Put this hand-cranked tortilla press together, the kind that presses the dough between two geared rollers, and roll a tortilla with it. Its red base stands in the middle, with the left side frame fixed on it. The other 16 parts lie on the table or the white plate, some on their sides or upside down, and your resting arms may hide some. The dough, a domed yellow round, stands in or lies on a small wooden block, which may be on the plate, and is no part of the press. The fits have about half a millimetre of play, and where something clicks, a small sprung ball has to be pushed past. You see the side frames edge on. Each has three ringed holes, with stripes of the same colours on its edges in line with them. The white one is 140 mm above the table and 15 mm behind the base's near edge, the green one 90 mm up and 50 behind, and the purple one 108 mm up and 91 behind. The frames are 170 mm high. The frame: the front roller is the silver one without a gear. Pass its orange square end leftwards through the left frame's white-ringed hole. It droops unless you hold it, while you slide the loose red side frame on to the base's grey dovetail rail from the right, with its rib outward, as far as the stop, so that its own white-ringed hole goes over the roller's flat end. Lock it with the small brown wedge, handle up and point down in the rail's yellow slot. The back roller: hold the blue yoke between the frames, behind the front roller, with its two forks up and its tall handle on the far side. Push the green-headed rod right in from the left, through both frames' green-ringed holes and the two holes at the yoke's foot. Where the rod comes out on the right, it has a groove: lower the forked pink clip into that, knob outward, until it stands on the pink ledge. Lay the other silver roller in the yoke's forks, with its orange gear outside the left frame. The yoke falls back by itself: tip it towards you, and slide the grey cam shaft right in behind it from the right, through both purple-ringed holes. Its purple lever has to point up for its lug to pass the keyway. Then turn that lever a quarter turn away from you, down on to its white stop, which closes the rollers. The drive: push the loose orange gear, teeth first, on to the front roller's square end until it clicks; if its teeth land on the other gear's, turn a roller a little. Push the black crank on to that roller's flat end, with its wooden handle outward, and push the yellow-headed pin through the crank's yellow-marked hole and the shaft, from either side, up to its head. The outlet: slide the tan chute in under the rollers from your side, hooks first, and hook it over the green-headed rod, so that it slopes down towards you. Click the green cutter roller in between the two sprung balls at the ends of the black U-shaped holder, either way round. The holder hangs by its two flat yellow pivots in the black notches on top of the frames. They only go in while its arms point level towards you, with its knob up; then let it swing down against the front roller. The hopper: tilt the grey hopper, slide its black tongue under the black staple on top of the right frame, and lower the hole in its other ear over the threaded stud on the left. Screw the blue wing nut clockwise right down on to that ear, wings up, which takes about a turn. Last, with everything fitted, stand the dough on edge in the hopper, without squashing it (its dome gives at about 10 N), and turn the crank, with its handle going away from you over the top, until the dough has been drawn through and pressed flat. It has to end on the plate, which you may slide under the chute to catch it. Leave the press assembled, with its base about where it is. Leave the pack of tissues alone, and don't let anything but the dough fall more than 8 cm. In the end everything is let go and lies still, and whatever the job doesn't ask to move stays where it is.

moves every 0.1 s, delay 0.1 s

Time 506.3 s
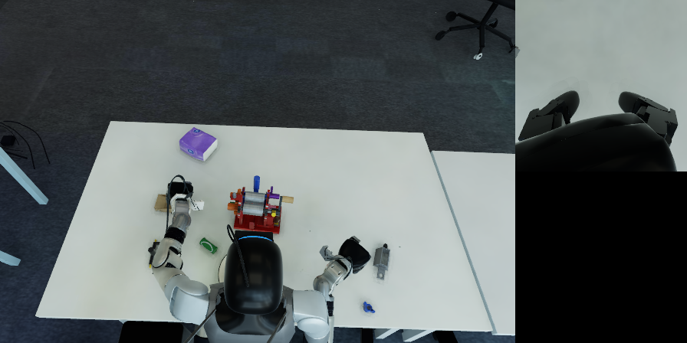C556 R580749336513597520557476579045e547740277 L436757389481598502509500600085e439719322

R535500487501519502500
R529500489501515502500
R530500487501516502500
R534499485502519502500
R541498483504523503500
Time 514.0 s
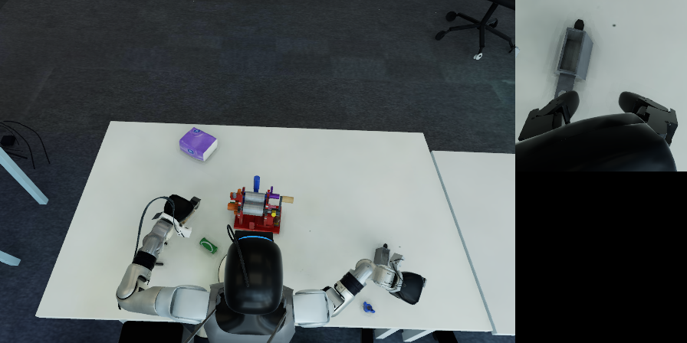C556 R617748320518586547598490481045e556736298 L447744365512596524565474571063e421712298

L517492467510521493490
L517492466511521495490
L519492466512520497490
L521491466512520497490
L524490467513520498490
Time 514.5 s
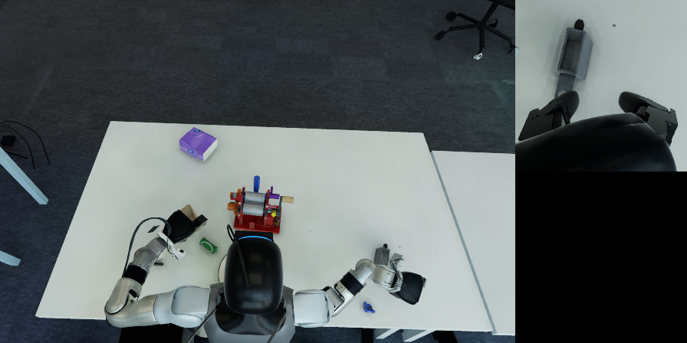C556 R617748320518586547598490481045e556736298 L454742352526591533579461547063e419709290

L526491467512519500490
L519494478509513500490
L521495480508511501490
L526496479508511503490
L524497479507510503490
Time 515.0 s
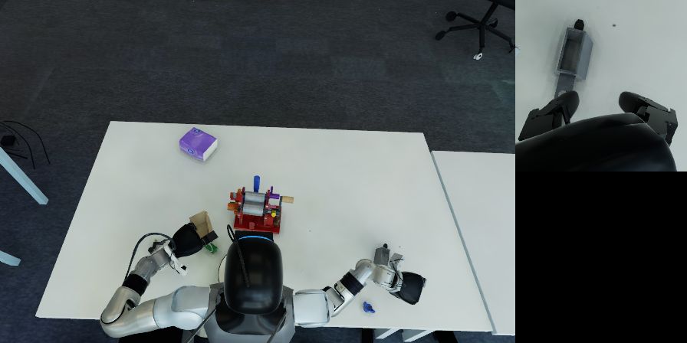C556 R617748320518586547598490481045e556736298 L464738342533585540588456521063e419708285

L528498482507510505490
L531501483507509506490
L533502483506509506490
L535505484504508508490
L537507486503507510490
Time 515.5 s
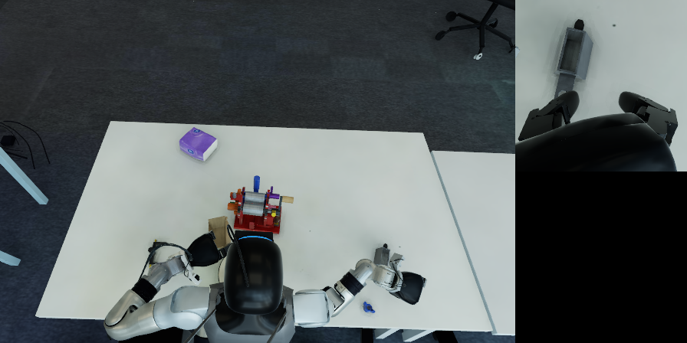C556 R617748320518586547598490481045e556736298 L479736337530582549594465500063e421714287

L537508486502507510490
L531511488500505511490
L525512491499504511490
L521512491498504510490
L517511491497503509490
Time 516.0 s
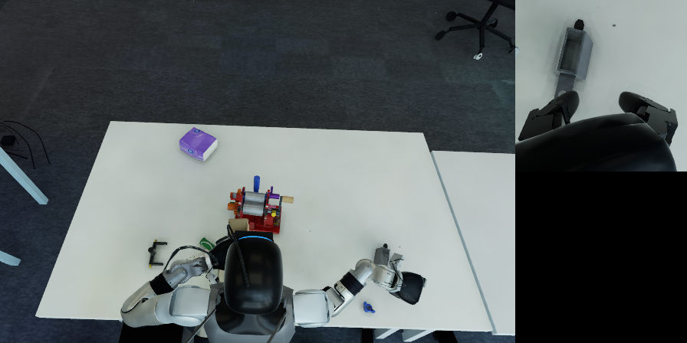C556 R617748320518586547598490481045e556736298 L490737336521583553598480492063e426722294

L513510491497503507490e512515507
L510510493497502507490e511512507
L508510495497502507490
L507510498497502508490
L507510497496502508490
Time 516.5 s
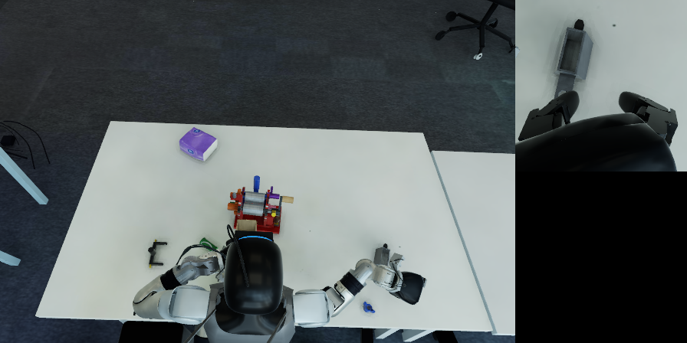C556 R617748320518586547598490481045e556736298 L494739337513583553599490490063e430726300

L507510497496502509490
L506509495496502506490
L504508493495502503490
L502507492495502501490
L503506493496502500490
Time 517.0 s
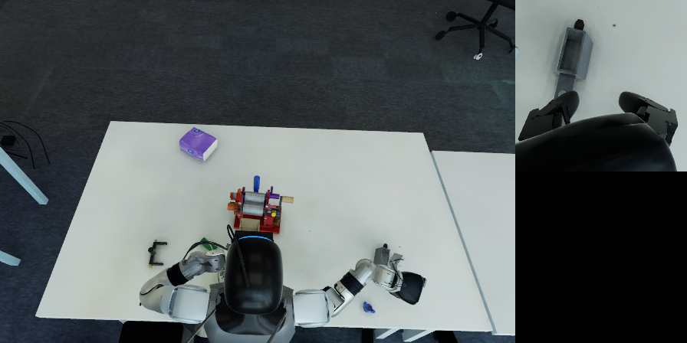C556 R617748320518586547598490481045e556736298 L495740338506584554599499489063e432727304

L503505493496501499490
L502505493496501499490
L502504493497501499490
L502505493497501499490
L502504493497501499490
L502504493497501499490
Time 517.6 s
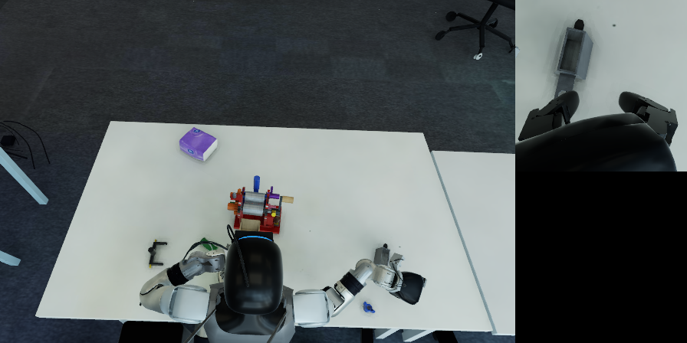C556 R617748320518586547598490481045e556736298 L495740338507585553599499489063e432727304

L502504494497501499490
L502504494497501499490
L502504494497501499490
L502504494497501500490
L502504494497501500490
L502503494497501500490
L502503495
L502502495
L502502495
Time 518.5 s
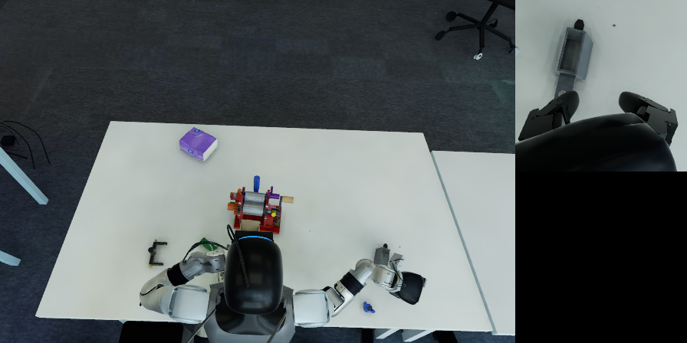C556 R617748320518586547598490481046e556736298 L495741337506585552599499489063e433727304

L502502495
L502502495
L502502495
L502502495
L502502495
L502502496
L501501497
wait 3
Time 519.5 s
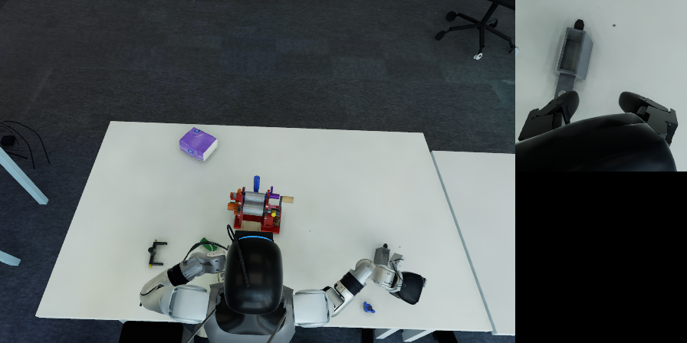C556 R617748320518586547598490481046e556736298 L496741336507586551599498488063e433727304

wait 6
L500503505503501499490
L500505511506502499490
L500507516509502499490
L499507518509501500490
L500507517509501499490
L500507517509502499490
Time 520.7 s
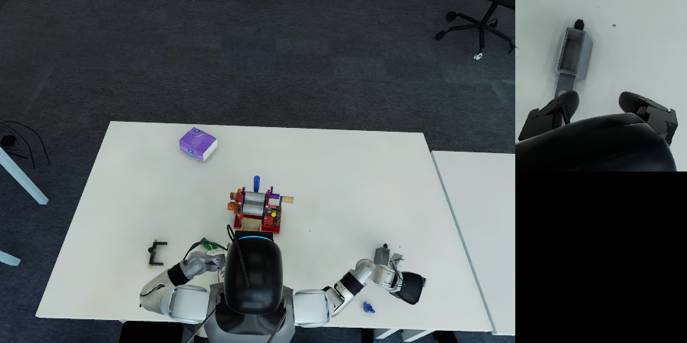C556 R617748320518586547598490481046e556736298 L496744342512580559599497485063e433728303

L500506516509502499490
L499505515508501500490
L500503513507501499490
L500501512505502500490
L500499511504502500490
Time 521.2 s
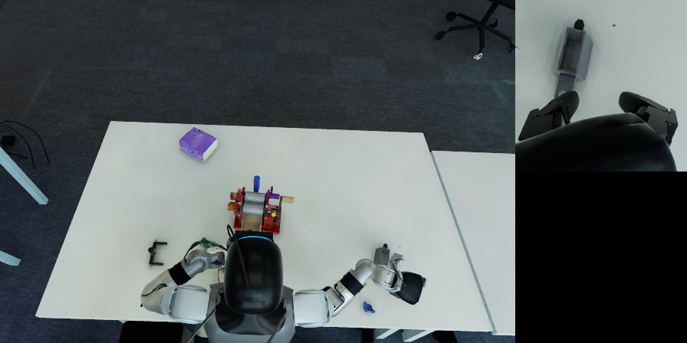C556 R617748320518586547598490481046e556736298 L496746346514575564598497482063e433728304

L500499508
L499500508501502500490
L499499509e498493510
L499499508e497493509
L500499504
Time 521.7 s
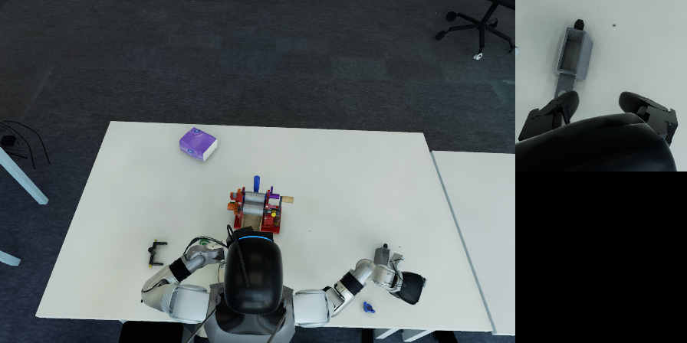C556 R617748320518586547598490481046e556736298 L496746349515574565598498479063e433727306

L501499502
L500498503
L500498503
L500497503
L500497503
L500497503
L500498503
L500498503
L500498502
L500498502
L500498502
L500498502
L501498505
L501498507
L501499508501500500490
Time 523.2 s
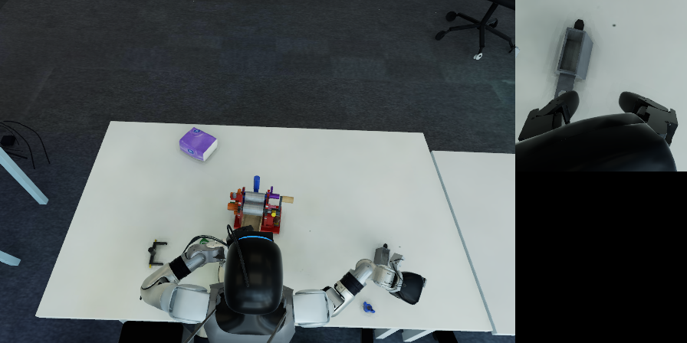C556 R617748320518586547598490481046e556736298 L496746350515574566598498479063e433726307

L501500507
L501500505
L501500502
L500500501
L499499501
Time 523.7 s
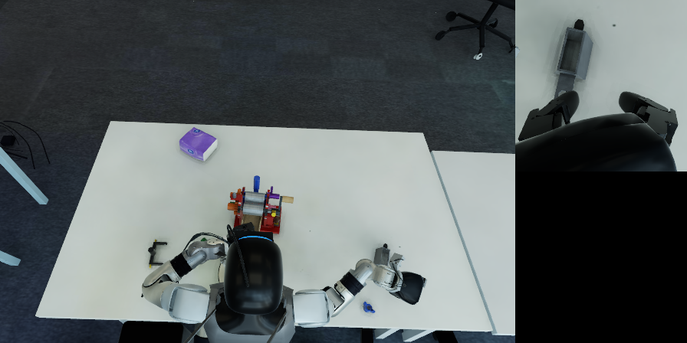C556 R617748320518586547598490481046e556736298 L496746352515574566598498479063e434726309

L498499501
L497499502
L498499502
L498499502e497495502
L500499503501498500490e499496504
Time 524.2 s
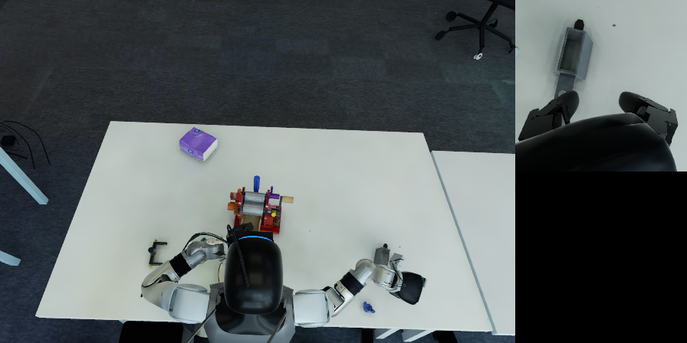C556 R617748320518586547598490481046e556736298 L496746352516574566598498479063e433725309

L502499505501497500490
L503499506500496500490
L503499506500496500490
L503500506500496500490
L503500505501495500490
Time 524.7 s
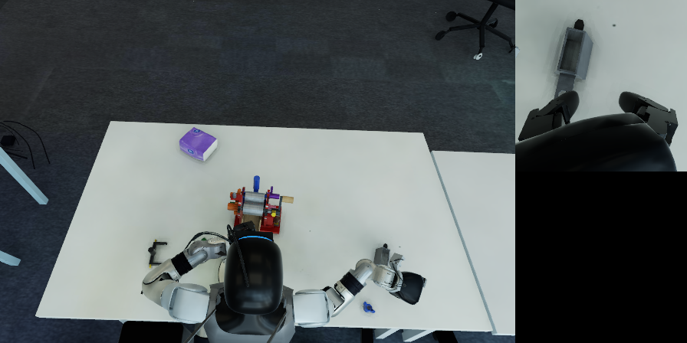C556 R617748320518586547598490481046e556736298 L497746354512574566599498483063e434725310

L503499506501495500490
L503499506501496500490
L502499506
L501499506
L501499505
